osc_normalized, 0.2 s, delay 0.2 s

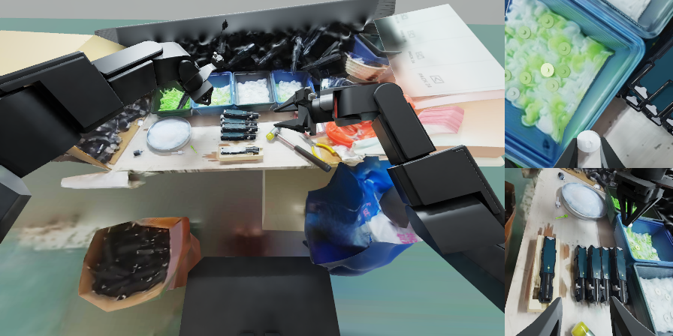R 585 -43 156, 22 87 -43, 90 -2 43, 36. L 721 174 95, 28 -17 -94, -76 -64 -11, 16. Base. Camera 219 24 528, 50 0 -87, 0 -100 0

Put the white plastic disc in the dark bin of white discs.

[0.000, 0.000, 0.000, 0.000, 0.000, 0.000, 0.27, 0.039, -0.133, 0.012, -0.044, -0.028, 0.073, 0.75, 0.000, 0.000, 0.000]
